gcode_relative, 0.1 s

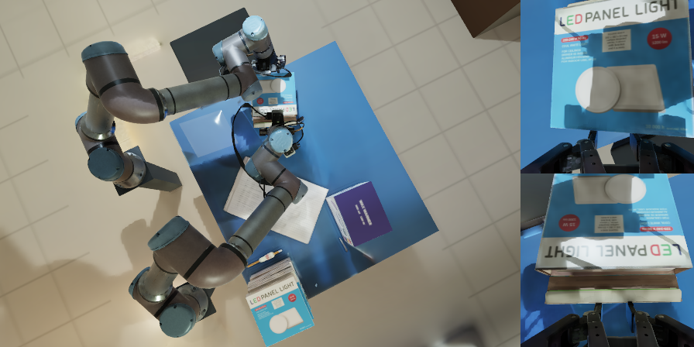R 631 171 74, 14 31 -94, 91 -41 0, 34. L 723 387 103, 17 -16 -97, -90 39 -22, 45. Camera 434 -78 1420, 4 8 -100, 89 -45 0

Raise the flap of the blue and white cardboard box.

T1 G91 G1 X1.3 Y3.5 Z3.3 A0.0 B0.0 C0.0 S33.9
T2 G91 G1 X0.0 Y0.0 Z0.0 A0.0 B0.0 C0.0 S44.7
